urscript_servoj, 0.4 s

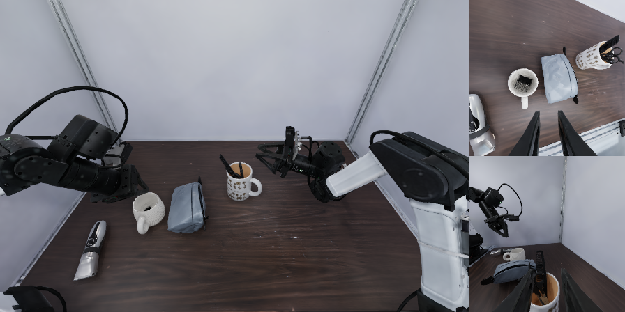R joints 24 124 59 83 -50 11, 402 -79 197, 25 95 19, 97 -26 4, 37. L joints -32 66 58 -49 -1 -37, 255 247 188, 48 -28 -83, 2 -94 33, 23. Camera -87 6 578, 78 0 -63, 0 -100 0
servoj([0.4149, 2.1630, 1.0214, 1.4446, -0.8777, 0.2001]) # right
rq_move(151) # right
servoj([-0.5498, 1.1502, 1.0169, -0.8484, -0.0121, -0.6484]) # left
rq_move(190) # left

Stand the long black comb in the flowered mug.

halt
